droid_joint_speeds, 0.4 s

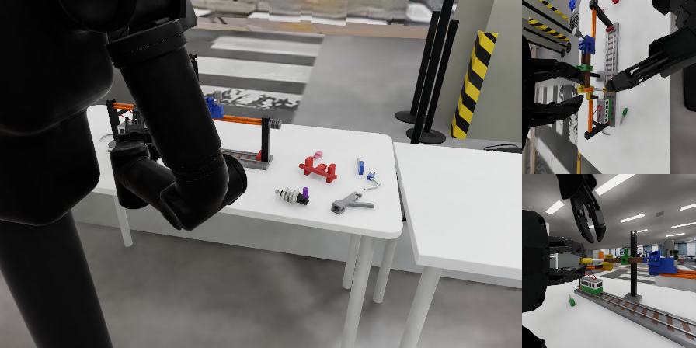R joints -1 -18 56 -100 -103 -31 6, 477 66 172, 90 43 0, -1 1 -100, 15. L joints -84 36 -93 -105 -40 -16 -73, 526 66 244, 50 -1 -87, 5 100 1, 26. Camera -420 -484 559, 84 19 -50, 22 -98 1

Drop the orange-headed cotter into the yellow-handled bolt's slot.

[0.00, 0.00, 0.00, 0.00, 0.00, 0.00, 0.00, 1.00, 0.04, -0.06, -0.04, 0.13, -0.09, 0.01, 0.08, 0.69]
